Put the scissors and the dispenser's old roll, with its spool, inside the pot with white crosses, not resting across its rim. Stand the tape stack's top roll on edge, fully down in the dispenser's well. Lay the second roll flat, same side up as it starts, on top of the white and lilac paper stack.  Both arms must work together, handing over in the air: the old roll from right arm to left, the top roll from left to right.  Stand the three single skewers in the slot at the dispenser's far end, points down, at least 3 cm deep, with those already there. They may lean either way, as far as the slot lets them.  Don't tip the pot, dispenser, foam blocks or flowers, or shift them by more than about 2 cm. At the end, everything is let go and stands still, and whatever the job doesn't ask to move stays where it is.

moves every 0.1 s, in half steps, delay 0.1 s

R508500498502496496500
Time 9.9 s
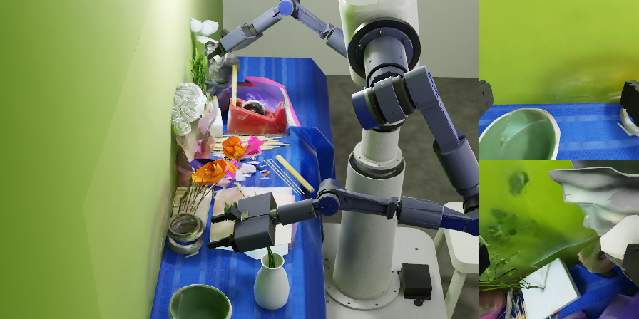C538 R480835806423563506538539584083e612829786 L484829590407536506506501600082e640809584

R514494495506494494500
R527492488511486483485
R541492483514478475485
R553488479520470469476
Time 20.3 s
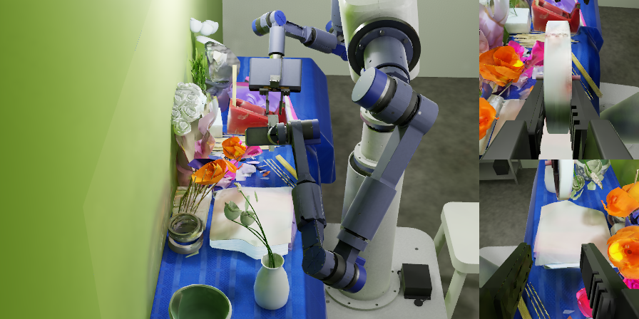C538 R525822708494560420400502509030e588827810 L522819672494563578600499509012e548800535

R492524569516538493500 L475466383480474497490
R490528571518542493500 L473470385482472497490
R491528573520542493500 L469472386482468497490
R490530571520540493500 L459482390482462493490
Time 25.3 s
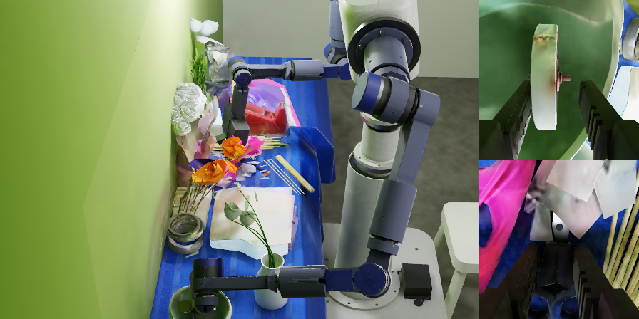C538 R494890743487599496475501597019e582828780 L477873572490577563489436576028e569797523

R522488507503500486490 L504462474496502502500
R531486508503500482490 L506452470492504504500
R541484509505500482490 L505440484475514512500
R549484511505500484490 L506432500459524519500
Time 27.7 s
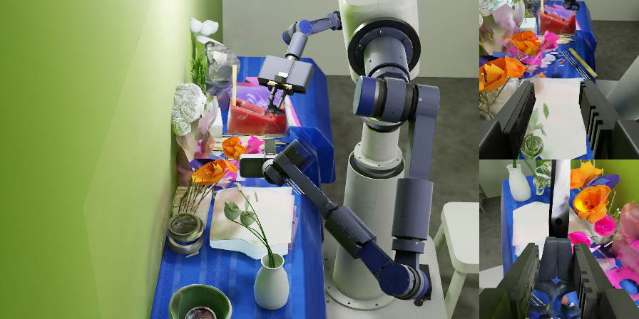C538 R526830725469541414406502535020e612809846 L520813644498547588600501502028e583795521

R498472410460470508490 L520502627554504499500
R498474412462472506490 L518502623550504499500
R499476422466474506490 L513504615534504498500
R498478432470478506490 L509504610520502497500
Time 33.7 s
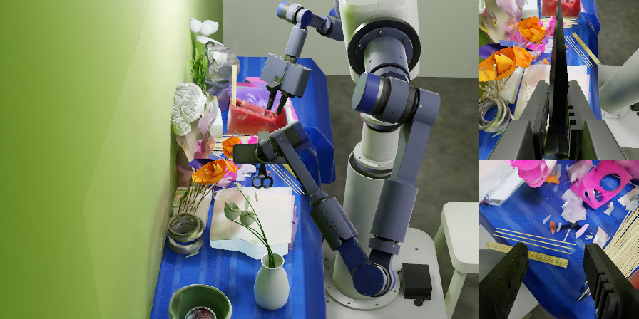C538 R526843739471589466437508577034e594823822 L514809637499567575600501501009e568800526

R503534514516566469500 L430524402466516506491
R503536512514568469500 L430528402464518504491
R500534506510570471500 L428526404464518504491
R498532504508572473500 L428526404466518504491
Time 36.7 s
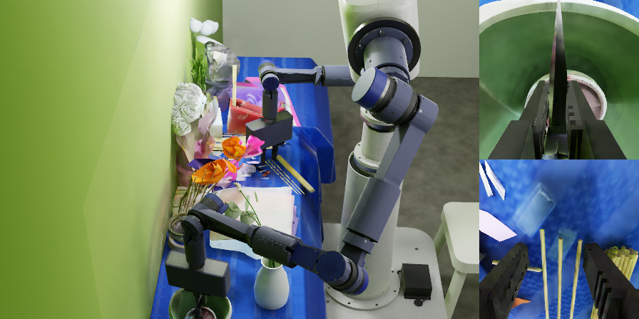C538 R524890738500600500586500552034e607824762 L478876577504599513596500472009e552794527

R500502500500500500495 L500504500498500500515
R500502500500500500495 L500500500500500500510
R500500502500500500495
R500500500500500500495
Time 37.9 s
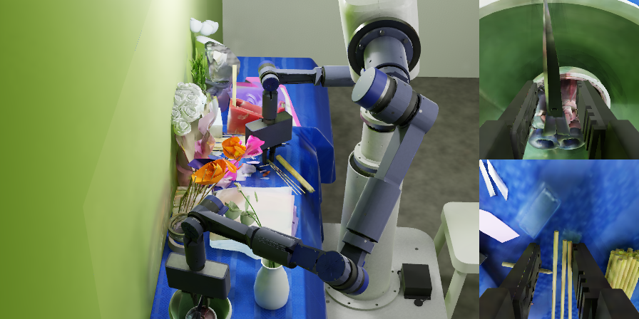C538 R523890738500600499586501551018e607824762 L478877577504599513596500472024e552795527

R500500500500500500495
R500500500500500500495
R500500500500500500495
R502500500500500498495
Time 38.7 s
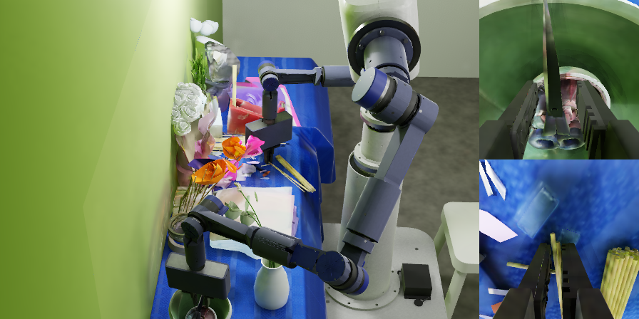C538 R523890738500600499586500551006e607824762 L478877577504599513596500472024e552795527

R500500500500502500495
hold
hold
hold
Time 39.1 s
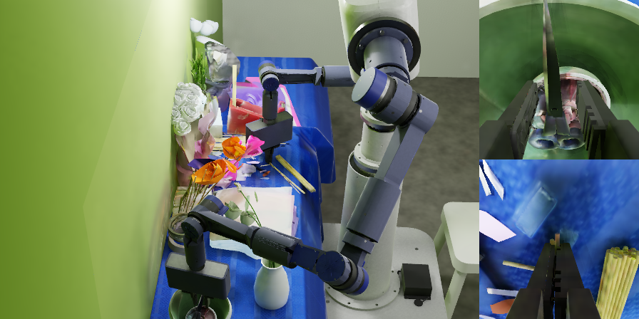C538 R524890738500600499586500551001e607824762 L478877577504599513596500472024e552795527

hold
R500500500500500500508
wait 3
R500494500 L500488500
R500488500 L500476500
R502488502500496500500 L500452500
R504492502498492500500 L500430500
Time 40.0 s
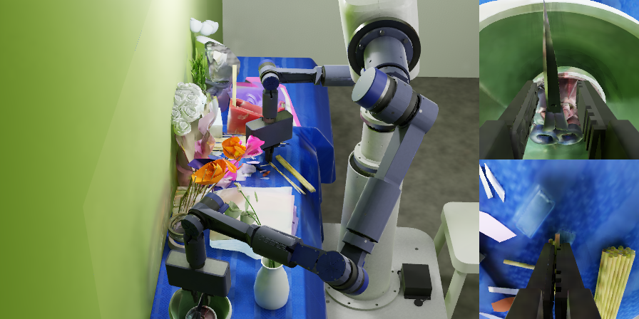C538 R524889738500600500586500551001e607824762 L479874577504599513596500472024e552794526

R508498503500492500500 L492418502504486502500
R508502503500492500500 L486414505506472502500
R504506502 L480410507510458499500
R500510500 L475406510514446499500
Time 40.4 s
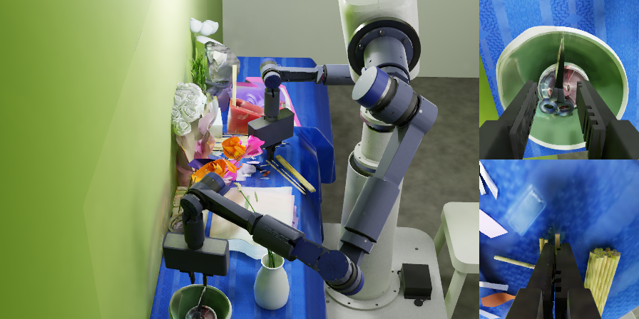C538 R525889739500600500583500556001e608824764 L477857578501599517599501487024e551791523

R500506500 L477416523514442501500
L482428535512442503500e503516512
R500500498500500500525 L494450557510444503500e503530524
R500500498500500500525 L501470578508444503500
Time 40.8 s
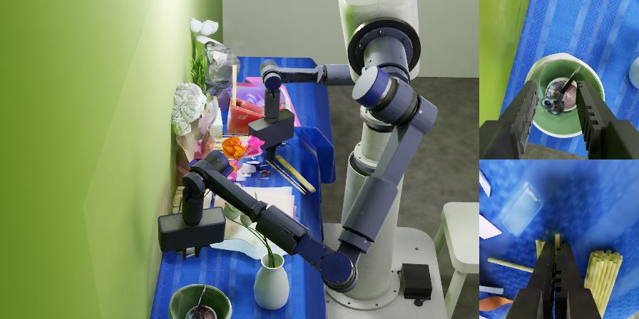C538 R525890739500600499582500557006e608824765 L472839584491596525595501531024e551792524

R500500500500500500514 L506482590506444506500
L506488596506444506500
L504498596506448504500
L500508592504454504500
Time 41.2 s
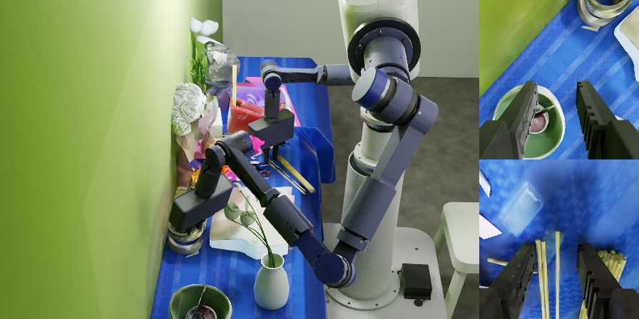C538 R525890739500600499582500557025e608824765 L473836603477595523572501569024e550800534

L488534591502464504500
L476558592502470502500
L471570588502474500500
L469576586500478500500
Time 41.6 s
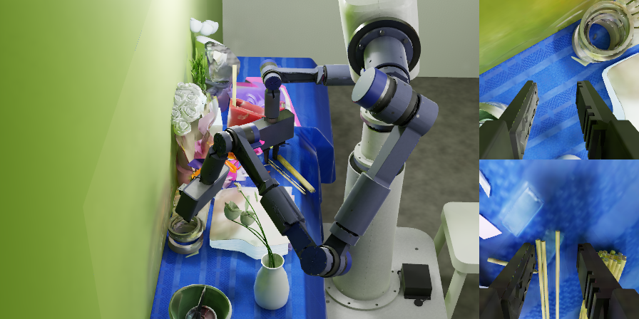C538 R525890739500600499582500557025e608824765 L470845622470594517550500586024e545809549

L473568576500482500500e493532583
L476558568500486500500e497526574
L485540547500490500500
L490524529500494500500
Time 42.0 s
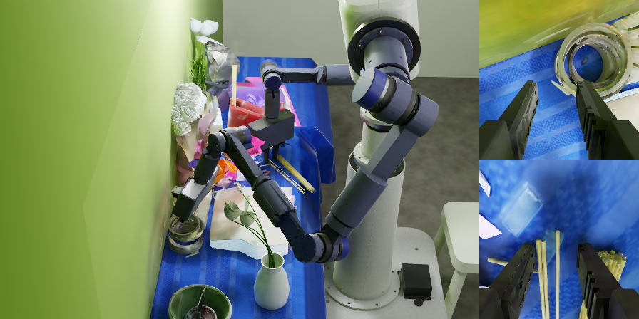C538 R525890739500600499582500557025e608824765 L464858636468594513539501592024e543815565

L495512510
L498502504
hold
hold
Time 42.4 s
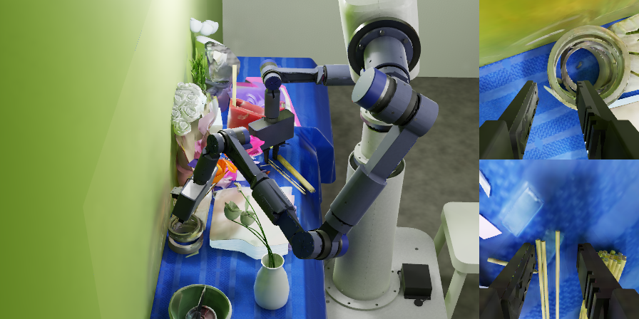C538 R525890739500600499582500557025e608824765 L464861639468594512537501593024e543816568

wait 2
R496500500 L496512498
R490500501 L492524499
R492504500 L486544497
R496506500 L480560497
R500504500500500500495 L482550499
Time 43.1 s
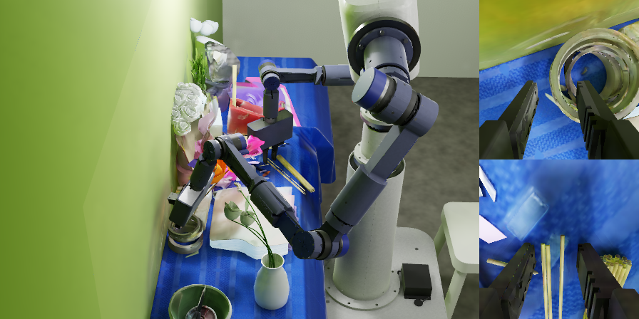C538 R524890739500600499582500557025e607824765 L461867638468594512536500593024e543816568

R500502500500500500495 L488536501
R500502500500500500495 L492526502
R502500500500500500495 L492522502
R502500502500500498495 L496512502502500500493
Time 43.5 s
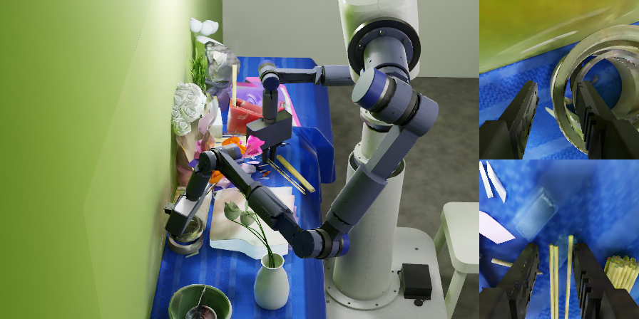C538 R523891738499600499582501557020e607824765 L458875638468594512536500593024e543817569

R502502502500500498495 L498502500502500500493
R500502502500500500495 L500500500500500500488
R500500500500500500495 L500500500500500500489
R502500500500500500495 L500500500500500500491
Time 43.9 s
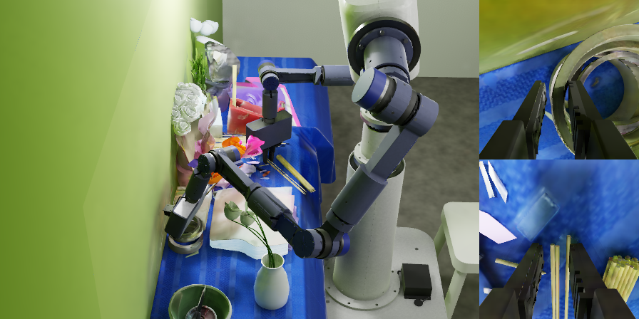C538 R523891738500600498582501557016e607824765 L458876638468594513536500593014e544817569

R502502502500500500495 L500500498500500500494
R502502502502500500495 L500500500500500500495
R500500502502500500495 L500500502500500500495
R500500502500500500495 L500500500500500500495
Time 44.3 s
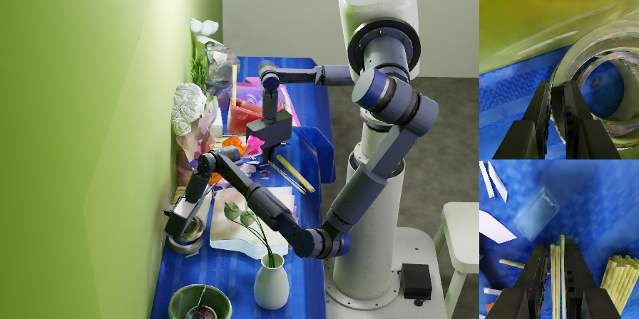C538 R523891738499600499583501556008e607824765 L458876638468594513536500593007e544817569

R502500500500500500495
R502500500500500500495
R500502502500500498496
hold
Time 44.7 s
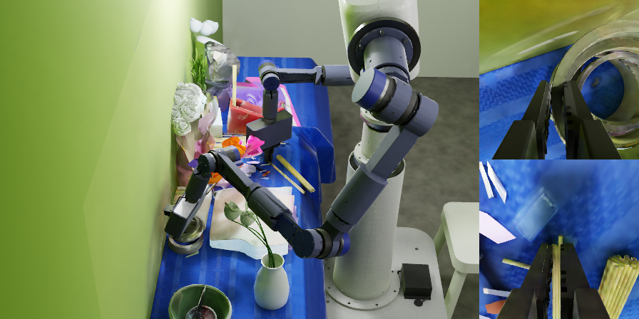C538 R523891738500600499583501556005e607824765 L458876638468594513536500593007e544817569

R500500500500500500508
hold
hold
hold
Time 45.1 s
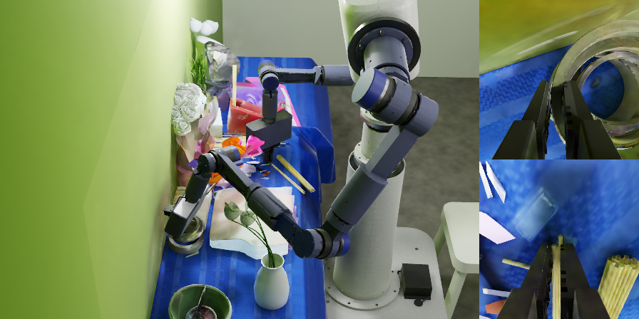C538 R524891738500600498583501556005e607824764 L458876638468594513536500593007e544817569

hold
R500490500 L500492500
R500480500 L500484500
R499460508 L502466496
R495444514 L503450490
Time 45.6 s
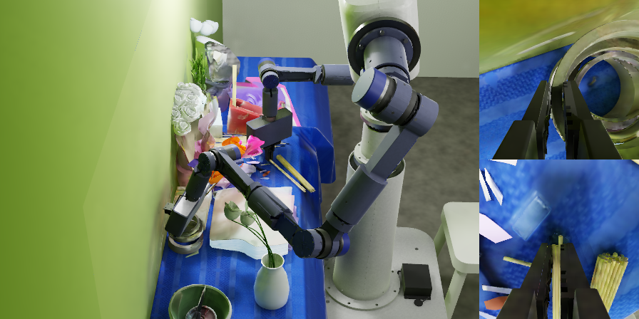C538 R524888740501600499583500556005e607824765 L458873639468594513537500593007e543816569

R492424525504496506500 L505430482
R488406533509492509500 L509416477
R490402531515486517500 L510404471
R490404527522480525500 L512396469
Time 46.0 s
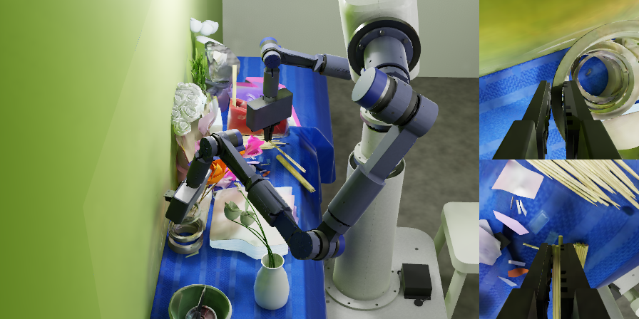C538 R522871745495600504580501560005e605825767 L460858635468594513537500593007e542815565

R494404524528476530500 L518394473505506510493e507496478
R495402522532474536500 L525396478509514519493e528502464
R497402522532470538500 L537410488516522529493
R495402522532470538500 L544418495520528537493
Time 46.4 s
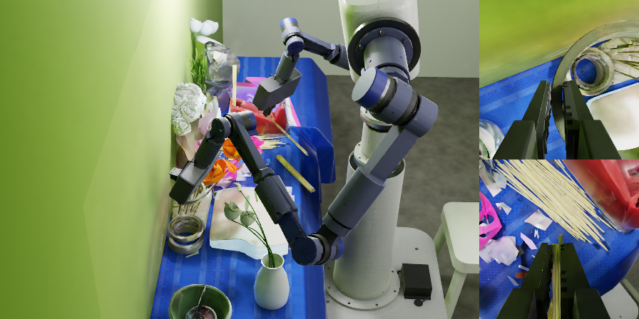C538 R521850751470593522567504574005e606826776 L464835630460589521544499590007e544813559

R490408529531472540500e500504568 L555436513520532535493
R486412537527474542500 L560448530520534533493
R477422552521476545500 L566470560519534523493
R468430562515476549500 L571486582519534515493
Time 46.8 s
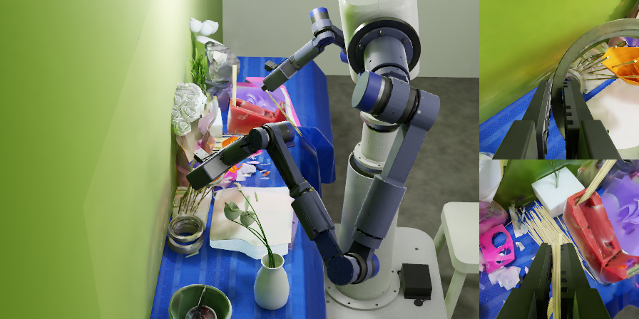C538 R519831758439573531550505587005e606826794 L475822635447572545565500576007e562814546

R463436574509476552500 L574490596519536513493
R459440583507478552500 L574492598517536513493
R457442587507478554500 L572492598517536513493
R457444587507476554500e485372705 L572492598519536513493e523510515
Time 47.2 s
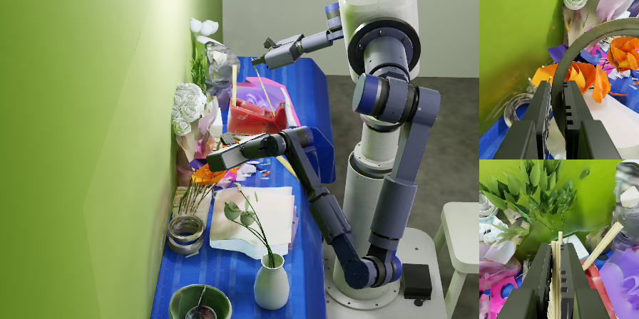C538 R510818774412542522531517593005e607816831 L490819655455560567583500556007e571815545

R459452581507478550500e479366670 L565498602517530509493e512518531
R461458575507480546500 L559504605514526505493
R467486550506486534500 L551510609510524505493
R472512532507490520500 L543514612508520503493
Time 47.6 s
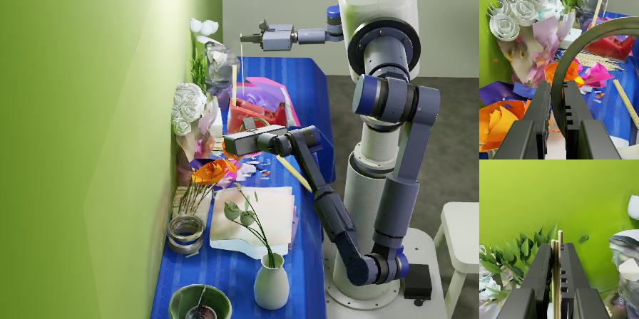C538 R501808790401507510511522597005e604793863 L504820677469549582593500536007e572818551

R483526513502496508500 L536512602508516503493
R492528502 L532510588508514501493
R496522494 L522508561506510502493
R498516494 L512504537502506502493
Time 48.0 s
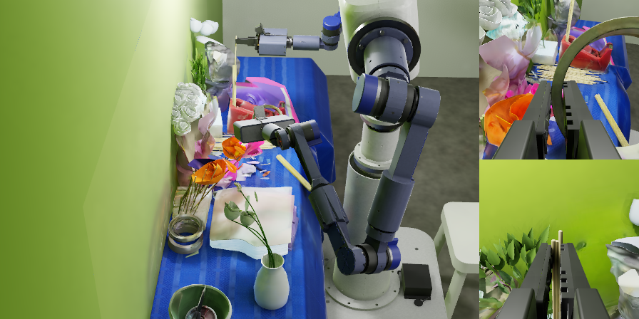C538 R498813793400501507507520598005e604790865 L512822697478544587597500525007e569822562

R500508498 L507502516
Re492496502 L502498504
hold
hold
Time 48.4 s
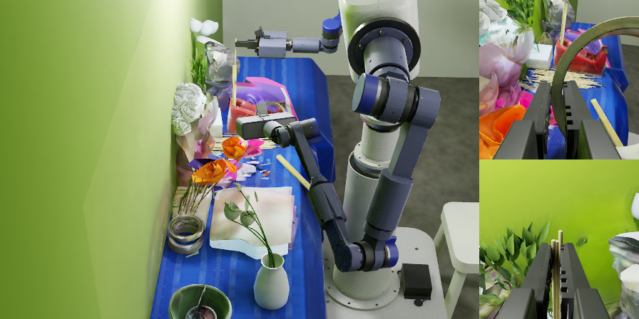C538 R497815793400501507507521598005e604791865 L513823700479543588597501523007e568823565

hold
hold
R500508496
R500516496
R500520496
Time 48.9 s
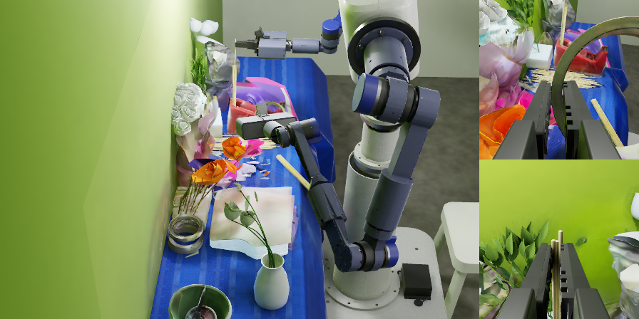C538 R497816793400501507507521598005e604791864 L513823700479543588597501523007e568823565

R500522494
R502522494
R502522494
R500528494
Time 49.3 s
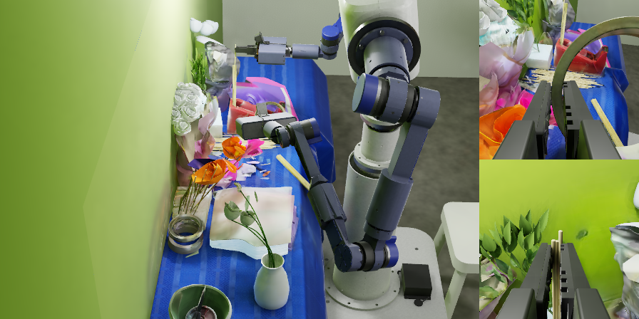C538 R497820792400501507507521598005e605794862 L513823700479543588597501523007e568823565

R500534492
R499540490
R499544490
R499538490
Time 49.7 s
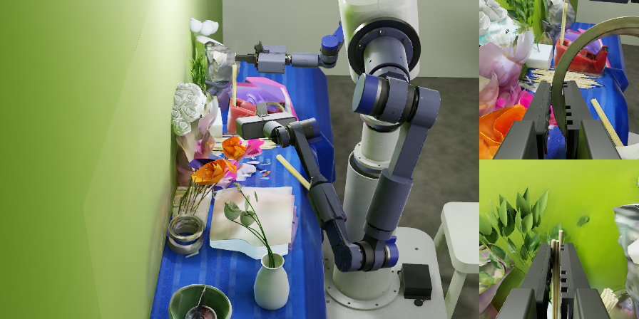C538 R497828790400501507507521598005e606798859 L513823700479543588597501523007e568823565

R500530492
R500516496502500500515
R500504500500500500515
R500500500500500500508
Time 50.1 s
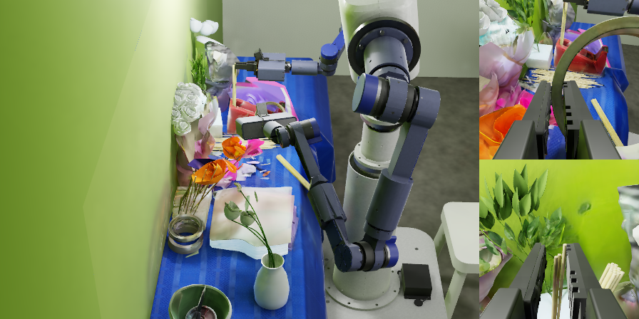C538 R497833789400501507507520598016e607800856 L513823700479543588597501523007e568823565

hold
hold
hold
hold
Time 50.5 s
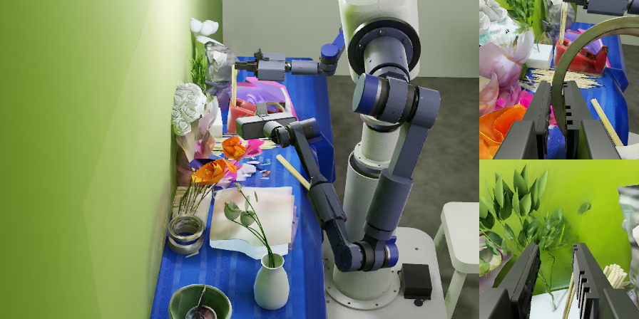C538 R497833789400501507507520598020e607800856 L513823700479543588597501523007e568823565

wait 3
R514498499
R528496498
R548492495500498500500
R562488494
R552488463508478496500
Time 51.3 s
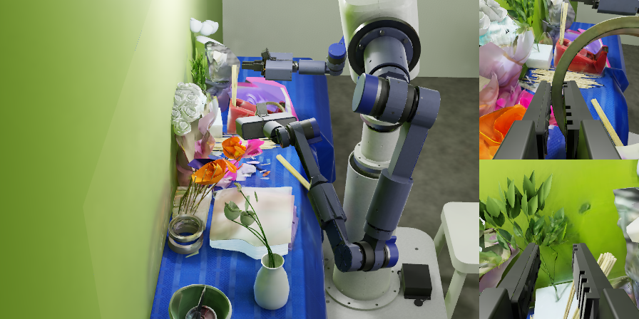C538 R504831788400500507507521598020e609798858 L513823700479543588597501523007e568823565

R536488432515460491500
R523486414519450489509
R516488403519444487509
R516488401521442487508
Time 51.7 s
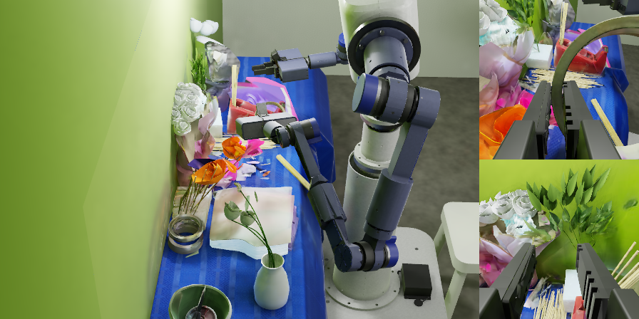C538 R512829773403508477478510597026e606789866 L513823700479543588597501523007e568823565

R516486401521442487505
R516480407509454477506
R519476413500466468500
R523470418491482456500
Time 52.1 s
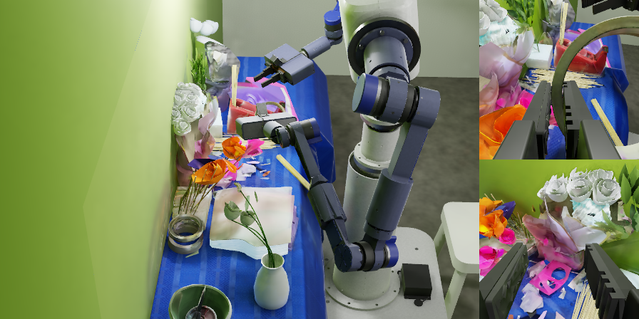C538 R515826752421526445444506583035e593780872 L513823700479543588597501523007e568823565

R525466424485494447500
R529462424478500443500
R529460426478504441500
R529462424480504441500
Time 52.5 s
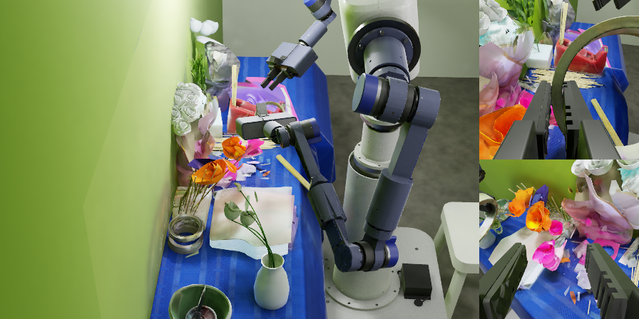C538 R521820737438547438450537578036e574781869 L513823700479543588597501523007e568823565

R529460422480504441500
R526464430481504447500
R524466438483502453500
R516478461490502469500
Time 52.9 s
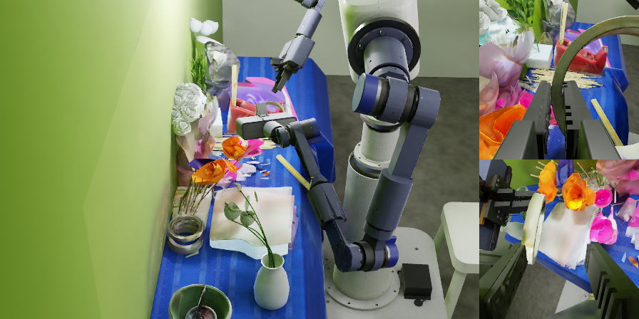C538 R528813722459560432475565572036e555786858 L513823700479543588597501523007e568823565

R508484475493500482500
R505494488495500490500
hold
hold
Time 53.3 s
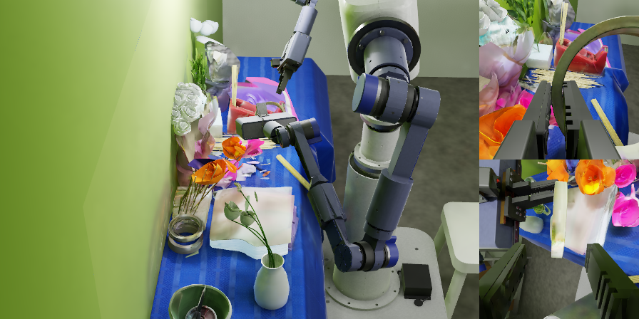C538 R530810717466562429484570569036e549787853 L513823700479543588597501523007e568823565

hold
R496508492
R491514485
R486526471500502498493
R483534459498504496493
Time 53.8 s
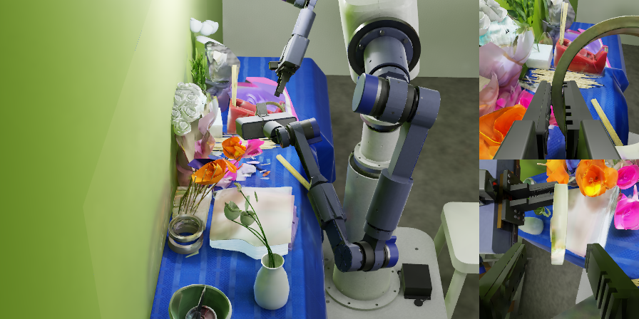C538 R528812715466562429484570569034e549789851 L513823700479543588597501523007e568823565

R488528465498502496493
R493520476
R495510488500500500486
R500504496500502500486
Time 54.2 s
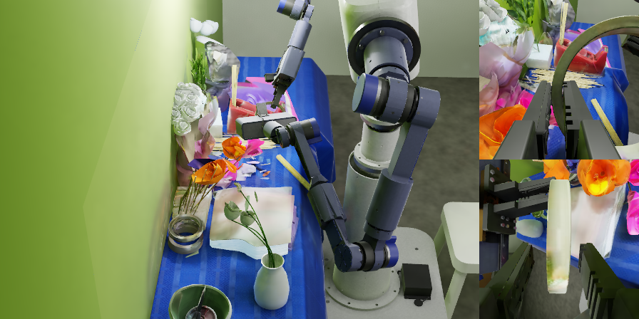C538 R525818709466562429487571569025e548795845 L513823700479543588597501523007e568823565

R500500500500500500487
R500500500500500500490e494492502
R500500500500500500492
R500500500500500500492
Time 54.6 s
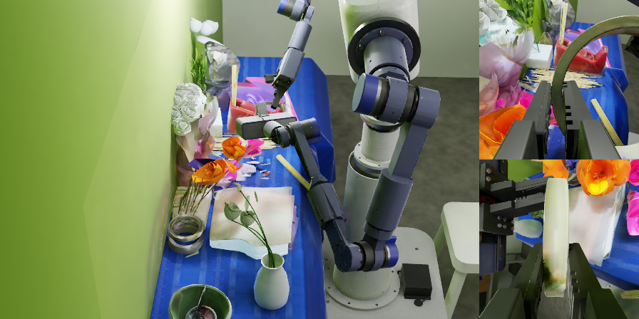C538 R525818709466562430487571569012e548795845 L513823700479543588597501523007e568823565

R500500500500500500495
hold
hold
hold
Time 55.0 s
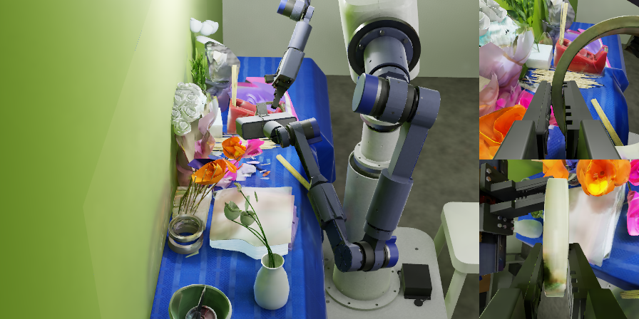C538 R525818709466562430487571569012e548795845 L513823700479543588597501523007e568823565

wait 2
L500500500500500500520
L500500500500500500520
L500500500500500500512
hold
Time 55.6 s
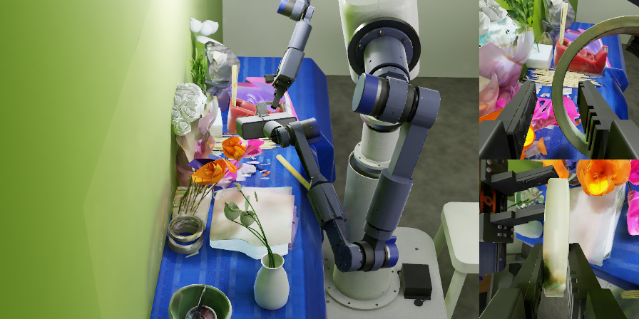C538 R525818709466562429487571569012e548795845 L513823700479543588597501523026e568823564

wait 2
R501502510 L503494488
R501502520 L506488476
R500508538504500500490 L501482448500496498500
R499512552508500501490 L495476424498494498500
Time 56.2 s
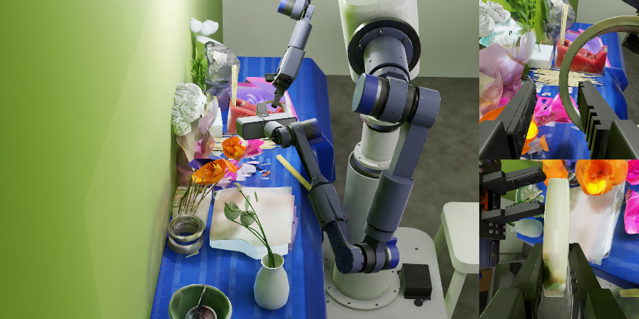C538 R526818711466562429486571569012e548793847 L513820696478543588597501524026e568821561

R498516558520498503490 L466484406494488498500
R496520560530496504490 L439492396492480497500
R494520557539494508490 L431496392490476495500
R493522555543494509490 L431498394488474495500
